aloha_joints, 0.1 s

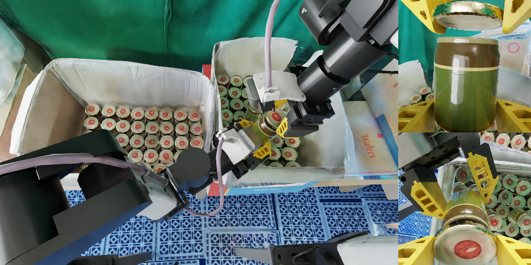R joints 13 90 89 -86 -16 -83, 262 -169 534, -3 28 -96, 99 10 0, 48. L joints -58 120 40 82 0 3, 258 -147 462, 51 -86 5, -85 -52 -6, 48. Camera 53 5 888, 46 -5 -89, -5 -100 3
[-1.021, 2.095, 0.704, 1.436, 0.008, 0.056, 0.51, 0.221, 1.577, 1.547, -1.504, -0.277, -1.440, 0.51]

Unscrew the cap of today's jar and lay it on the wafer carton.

[-1.021, 2.095, 0.704, 1.436, 0.008, 0.056, 0.04, 0.218, 1.591, 1.580, -1.524, -0.272, -1.459, 0.03]
